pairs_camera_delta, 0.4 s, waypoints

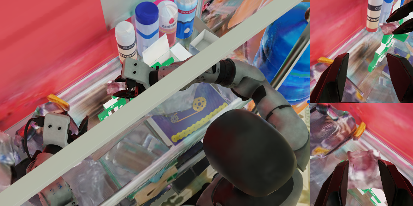R -93 -40 909, -86 13 49, 9 -92 39, 34. L -185 33 837, 24 -67 71, 97 24 -10, 46. Camera 959, 0 -39 -92

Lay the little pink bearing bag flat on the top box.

R: position x=-2 y=-6 z=-4 rotation rx=+0.0 ry=-1.2 rz=+0.8 grip=-3 | L: position x=-1 y=+0 z=-2 rotation rx=+0.4 ry=+0.3 rz=-0.5 grip=-1
